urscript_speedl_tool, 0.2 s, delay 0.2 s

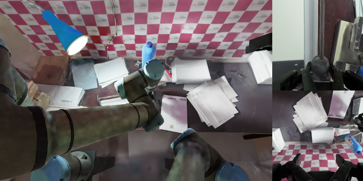R 374 320 286, 3 88 48, -100 1 5, 88. L 45 703 338, -3 98 19, -17 -20 97, 47. Camera 748, -3 90 44, 100 3 0

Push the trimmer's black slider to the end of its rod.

speedl(in_tool([0.000, 0.000, 0.000, 0.00, 0.00, 0.00]), a=5) # right
rq_move(0) # right
speedl(in_tool([0.056, 0.000, 0.000, 0.00, 0.00, 0.00]), a=5) # left
rq_move(236) # left
